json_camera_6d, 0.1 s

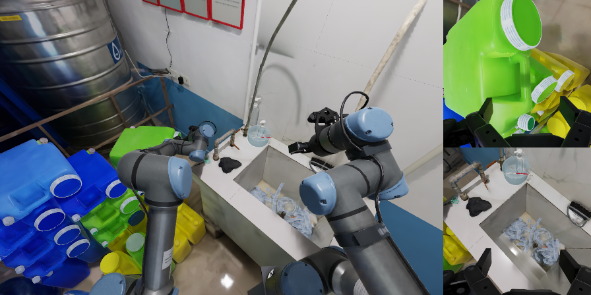R 303 16 684, -3 21 98, 100 -1 4, 88. L -270 3 1176, -64 28 72, 73 51 46, 88. Camera 939, 1 -67 -75
{"right": {"position": [0.303, 0.016, 0.684], "rotation": [-0.020, -0.978, 0.209, 0.999, -0.013, 0.036], "gripper": 0.088}, "left": {"position": [-0.270, 0.003, 1.176], "rotation": [0.237, -0.815, 0.528, 0.732, 0.507, 0.455], "gripper": 0.088}}

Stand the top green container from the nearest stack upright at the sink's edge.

{"right": {"position": [0.303, 0.016, 0.684], "rotation": [-0.020, -0.978, 0.209, 0.999, -0.013, 0.036], "gripper": 0.088}, "left": {"position": [-0.274, 0.005, 1.180], "rotation": [0.239, -0.815, 0.528, 0.725, 0.511, 0.461], "gripper": 0.081}}
